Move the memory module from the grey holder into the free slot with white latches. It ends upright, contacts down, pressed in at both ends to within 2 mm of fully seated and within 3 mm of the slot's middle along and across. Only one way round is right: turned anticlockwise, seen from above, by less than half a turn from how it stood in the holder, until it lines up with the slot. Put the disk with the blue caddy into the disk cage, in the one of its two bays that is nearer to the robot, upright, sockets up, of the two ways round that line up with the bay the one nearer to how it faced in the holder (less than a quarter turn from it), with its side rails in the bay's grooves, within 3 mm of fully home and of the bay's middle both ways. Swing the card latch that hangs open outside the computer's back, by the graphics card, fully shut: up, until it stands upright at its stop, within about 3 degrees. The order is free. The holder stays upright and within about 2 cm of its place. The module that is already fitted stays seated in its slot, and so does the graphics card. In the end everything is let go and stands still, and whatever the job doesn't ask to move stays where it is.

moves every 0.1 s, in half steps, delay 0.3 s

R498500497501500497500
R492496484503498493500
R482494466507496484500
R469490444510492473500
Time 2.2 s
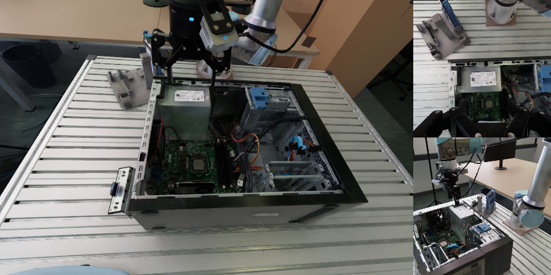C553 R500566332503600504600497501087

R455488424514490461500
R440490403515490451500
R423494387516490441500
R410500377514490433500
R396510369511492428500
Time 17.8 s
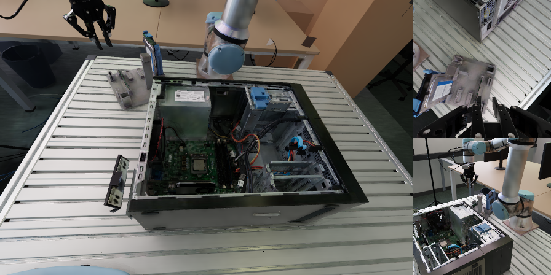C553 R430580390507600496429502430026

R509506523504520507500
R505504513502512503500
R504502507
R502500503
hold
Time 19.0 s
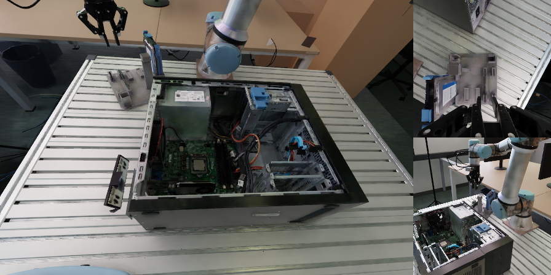C553 R432582398500600500415500448026

R515694486
R522662489
R521612492
R516568495
R510536497
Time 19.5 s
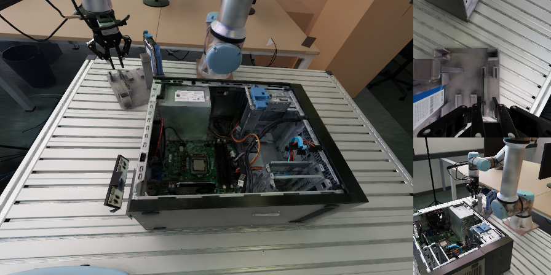C553 R431607396500600500414500448026

R505518497
R503506498
hold
R500496500
R498494501
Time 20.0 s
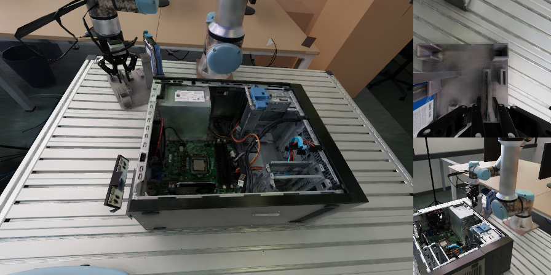C553 R433616396500600500414500448026

R498492501
R498492501
R498492501
R498492501500502500473
R498492501500502500473
R498490501500502500473
R498490501
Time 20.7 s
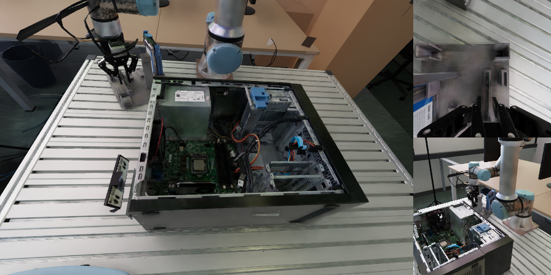C553 R434617396500600500414500448026

R498490501500500500486
R498490501
R497490502
R497490502
R496490500
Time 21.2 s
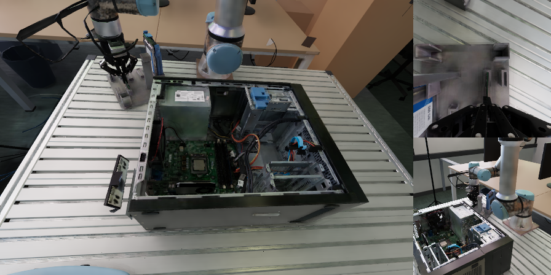C553 R434617396500600500414500449003

R496490500
R496490500
R496490500
R497482502
R498476501
R498456501
R498442501
R498414501
R498390501
R498366501
